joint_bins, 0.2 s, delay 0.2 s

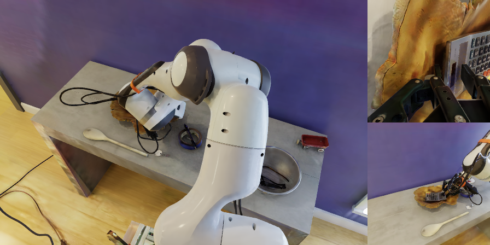R joints 9 47 34 -119 41 193 18, 512 416 44, 26 46 -85, 47 71 53, 33. Camera -188 -1 988, 59 22 -78, 35 -94 -1

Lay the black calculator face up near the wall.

127 128 129 128 128 129 128 96
